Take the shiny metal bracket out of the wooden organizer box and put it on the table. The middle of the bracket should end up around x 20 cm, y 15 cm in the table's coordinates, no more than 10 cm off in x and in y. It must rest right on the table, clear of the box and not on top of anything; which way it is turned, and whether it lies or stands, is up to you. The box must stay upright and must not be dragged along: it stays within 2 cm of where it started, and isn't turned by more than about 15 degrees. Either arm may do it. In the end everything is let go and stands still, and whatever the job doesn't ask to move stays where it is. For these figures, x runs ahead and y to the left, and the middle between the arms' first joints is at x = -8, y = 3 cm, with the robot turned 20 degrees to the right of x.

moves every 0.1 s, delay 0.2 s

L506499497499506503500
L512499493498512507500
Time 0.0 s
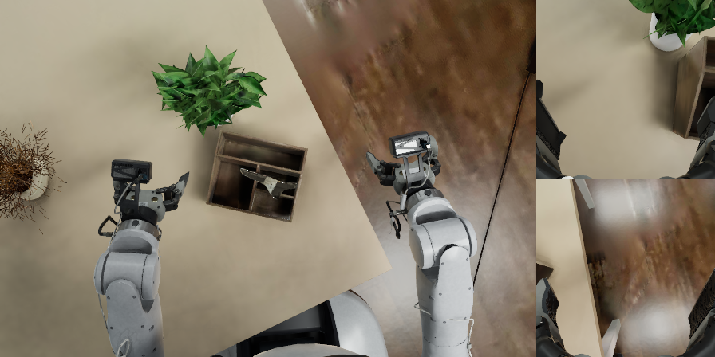C586 R568798288481561577598502522121e589790167 L445793275504561579600501494121e446785152

L516497492497515509492
L518497491497516509492
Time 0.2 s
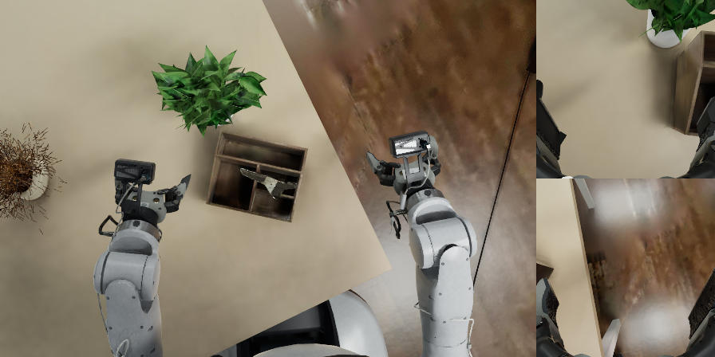C586 R568798288481561577598502522121e589790167 L447793274508563578599506485121e444785152

L519495494498516509488
L519495494498517510492
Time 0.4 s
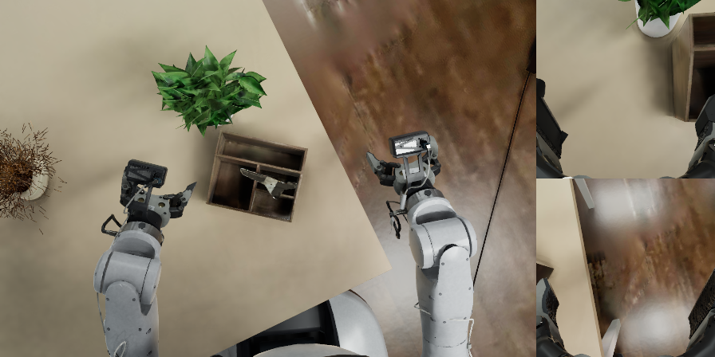C586 R568798288481561577598502522121e589790167 L451794272513566574596512473114e441784153

L520494495498517510488
L519494496498517510492e473492516
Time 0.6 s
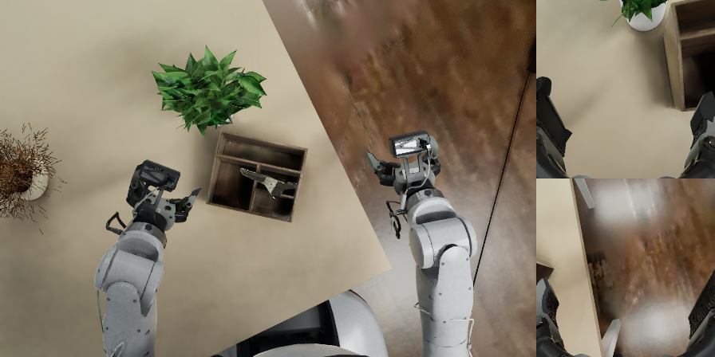C586 R568798288481561577598502522121e589790167 L455794270517568571591518461107e437783154

L520495497498517510488e471490519
L519496497497517510492
